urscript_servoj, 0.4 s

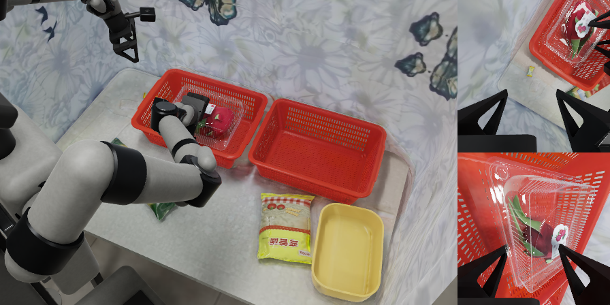R joints -43 1 -76 -76 -30 45 -36, 497 137 86, 48 22 -85, 78 33 53, 89. L joints -73 54 -79 -63 54 35 -43, 487 395 203, 23 -21 -95, -54 -84 5, 89. Camera -68 -577 1101, 43 44 -79, 72 -69 0
servoj([-0.7453, 0.0242, -1.3279, -1.3330, -0.5190, 0.7858, -0.6215]) # right
rq_move(2) # right
servoj([-1.2702, 0.9392, -1.3873, -1.0921, 0.9403, 0.6196, -0.7542]) # left
rq_move(2) # left

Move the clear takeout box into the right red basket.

servoj([-0.7291, 0.0402, -1.3342, -1.3589, -0.5390, 0.8109, -0.5574]) # right
rq_move(12) # right
